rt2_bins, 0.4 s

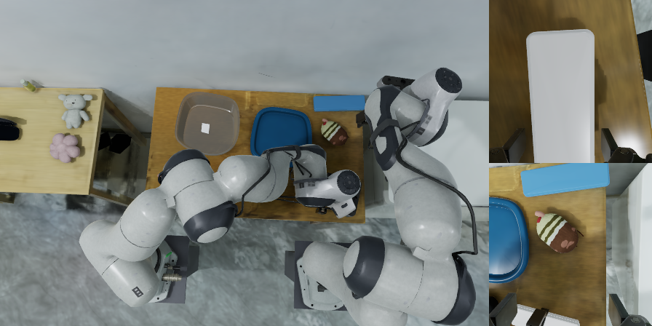R 438 -413 253, 0 14 -99, -3 -99 -14, 88. L 239 -297 19, 0 2 -100, -97 23 1, 75. Camera 69 -19 1358, 21 0 -98, 4 -100 0

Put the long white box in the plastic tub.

0 128 128 128 128 128 128 0 128 129 127 128 128 127 63
